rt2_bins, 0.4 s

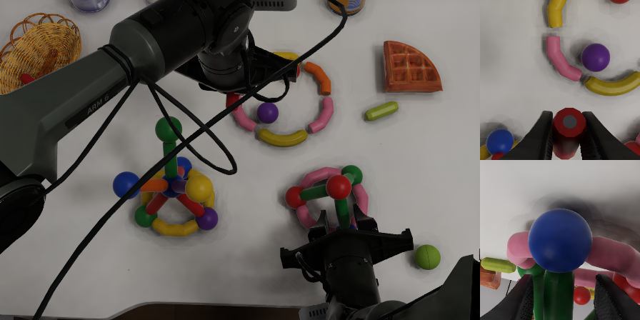R 203 -125 45, 75 -4 -66, -13 97 -22, 36. L 352 24 151, 17 -7 -98, -12 -99 5, 16. Camera -2 4 805, 36 1 -93, 2 -100 -1

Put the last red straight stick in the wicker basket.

0 107 130 145 128 129 129 160 145 169 123 125 135 161 253
